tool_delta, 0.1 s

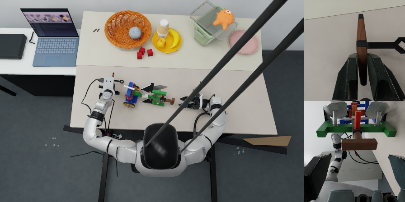R 165 961 307, -100 3 7, 3 100 -9, 77. L -219 983 425, 0 60 80, 99 12 -9, 12. Camera 1046, 1 95 31, 100 -1 0

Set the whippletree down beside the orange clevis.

R499496502500499499501 L556492470494513517488
